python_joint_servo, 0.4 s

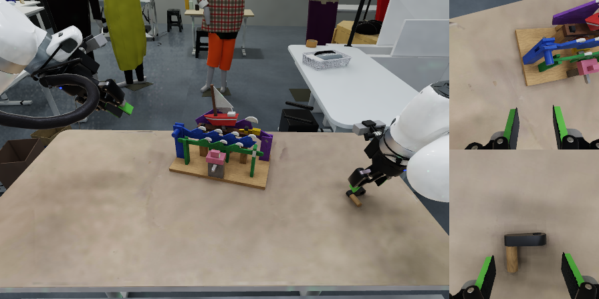R joints 33 -30 -39 -162 -39 151 16, 415 -410 60, 31 -2 -95, 22 -97 9, 75. L joints 17 -21 -21 -135 -52 128 45, 512 255 235, 32 -55 -78, -38 -82 43, 41. Camera -75 5 557, 79 -3 -61, -2 -100 2
right.servo_j([0.576, -0.519, -0.684, -2.832, -0.673, 2.629, 0.272])
right.gripper.move(0.075)
left.servo_j([0.292, -0.368, -0.371, -2.361, -0.903, 2.226, 0.785])
left.gripper.move(0.041)

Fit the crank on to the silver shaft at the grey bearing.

right.servo_j([0.584, -0.515, -0.693, -2.835, -0.669, 2.639, 0.271])
left.gripper.move(0.040)
